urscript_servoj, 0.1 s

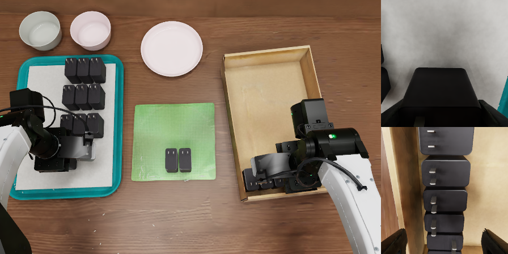R joints 6 89 66 -68 0 -92, 265 -230 131, -1 -1 -100, 99 13 -1, 63. L joints 14 105 67 -54 0 102, 307 324 60, -2 0 -100, -100 -5 2, 56. Camera 149 2 877, 28 0 -96, 1 -100 1
servoj([0.0998, 1.5523, 1.1600, -1.1887, -0.0081, -1.6121]) # right
rq_move(81) # right
servoj([0.2448, 1.8312, 1.1745, -0.9421, -0.0079, 1.7762]) # left
rq_move(101) # left

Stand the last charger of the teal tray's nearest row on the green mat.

rq_move(82) # right
servoj([0.2451, 1.8092, 1.1946, -0.9528, -0.0084, 1.7695]) # left
rq_move(144) # left
